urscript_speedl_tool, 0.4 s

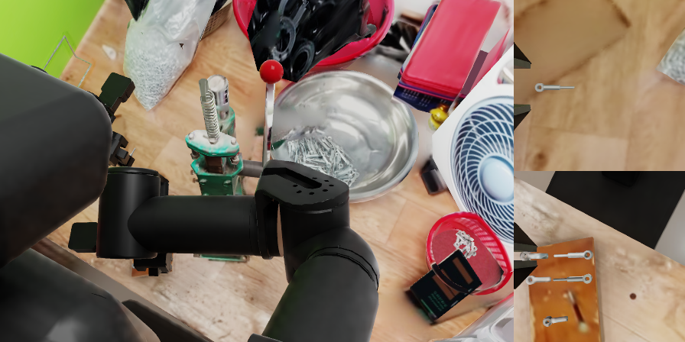R -177 901 240, 0 100 0, 2 0 100, 9. L -294 910 458, 5 99 12, 92 0 -39, 36. Camera 947, 0 90 43, 100 0 0

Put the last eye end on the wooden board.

speedl(in_tool([-0.005, 0.012, 0.001, 0.01, -0.01, -0.03]), a=5) # right
rq_move(255) # right
speedl(in_tool([0.000, 0.000, 0.000, 0.00, 0.00, 0.00]), a=5) # left
rq_move(168) # left
